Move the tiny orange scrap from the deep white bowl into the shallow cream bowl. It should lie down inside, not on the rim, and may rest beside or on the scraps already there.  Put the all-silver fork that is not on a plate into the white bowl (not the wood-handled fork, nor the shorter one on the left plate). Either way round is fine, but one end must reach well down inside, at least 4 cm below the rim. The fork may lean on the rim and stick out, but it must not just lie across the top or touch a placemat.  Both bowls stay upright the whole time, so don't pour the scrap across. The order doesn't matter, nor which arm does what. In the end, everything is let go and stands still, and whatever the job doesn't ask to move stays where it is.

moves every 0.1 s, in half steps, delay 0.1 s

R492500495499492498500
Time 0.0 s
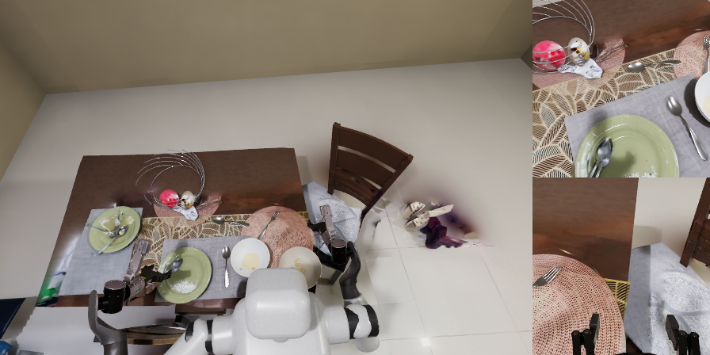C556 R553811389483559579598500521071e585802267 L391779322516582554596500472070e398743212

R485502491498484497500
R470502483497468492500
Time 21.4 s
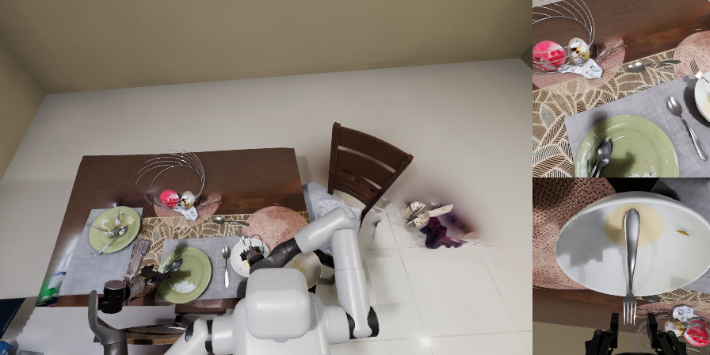C556 R473811352476582552410501456030e556723343 L391779322516582554596500472070e398743212

R500492500e495480496
hold
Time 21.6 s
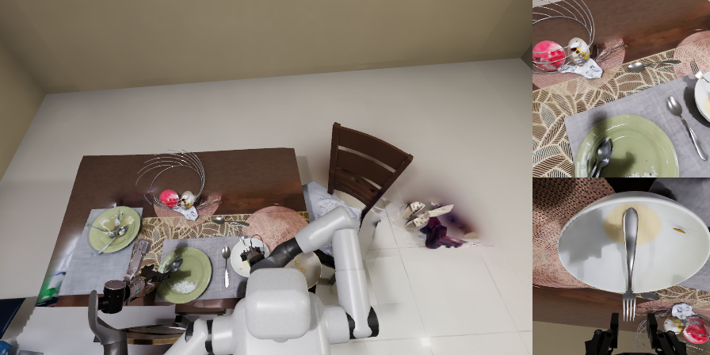C556 R473809351475582551410500457030e556721343 L391779322516582554596500472070e398743212

hold
hold
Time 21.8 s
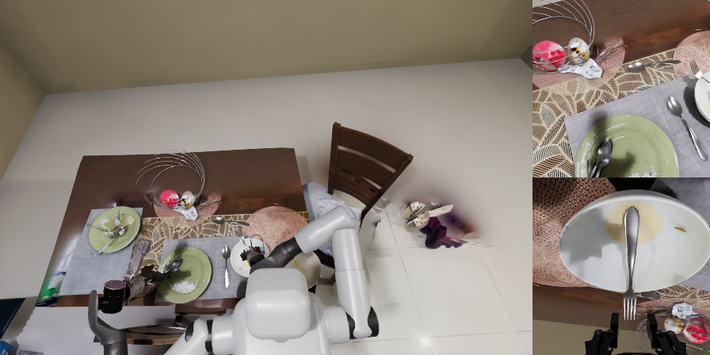C556 R473809351475582552410500457030e556720343 L391779322516582554596500472070e398743212

hold
hold
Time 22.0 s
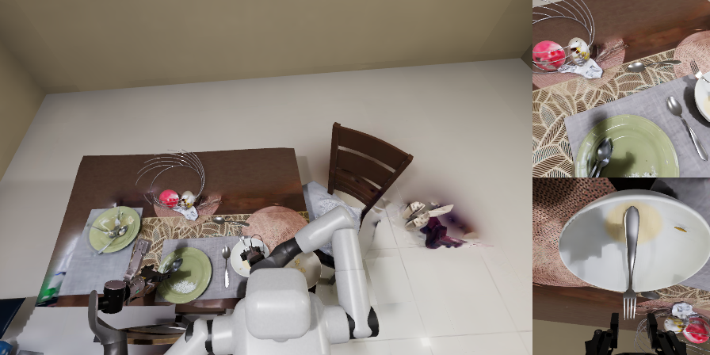C556 R473809351475582552410500456030e556720343 L391779322516582554596500472070e398743212

hold
hold
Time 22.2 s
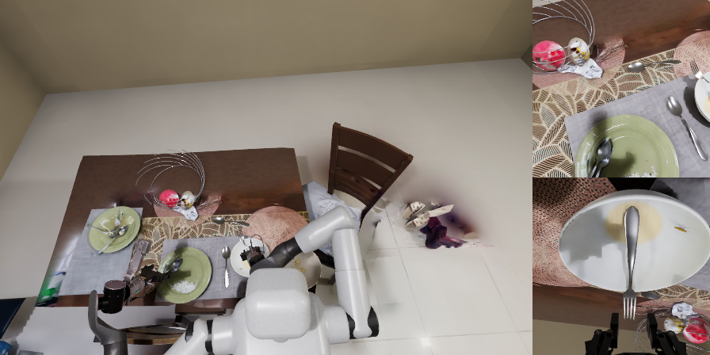C556 R473809351475582552410501456030e556720343 L391779322516582554596500472070e398743212

hold
hold
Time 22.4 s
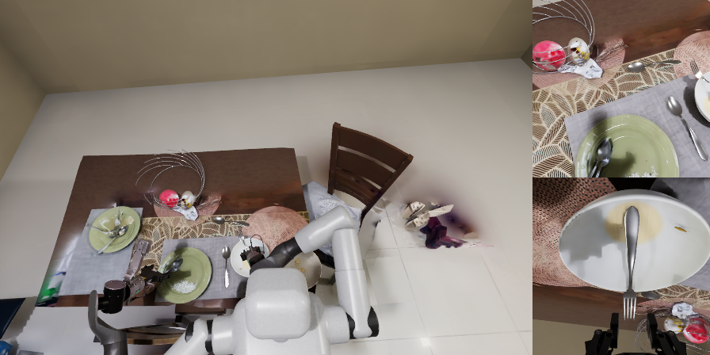C556 R473809351475582552410501457030e556720343 L391779322516582554596500472070e398743212

hold
hold
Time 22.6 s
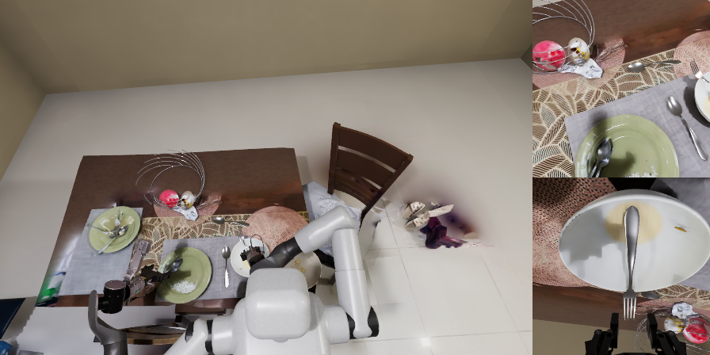C556 R473809351476582552410501457030e556720343 L391779322516582554596500472070e398743212

hold
hold
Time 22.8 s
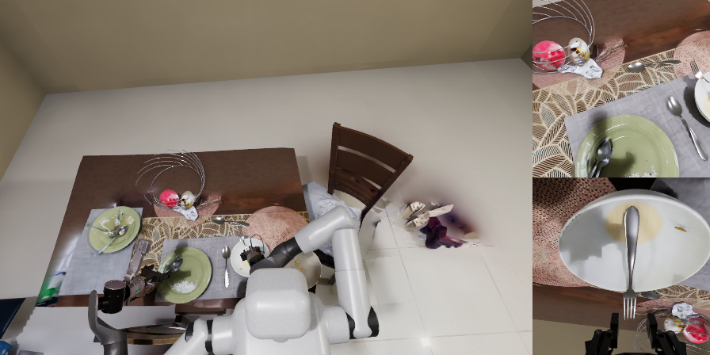C556 R473809351476582552410501457030e556720343 L391779322516582554596500472070e398743212

done
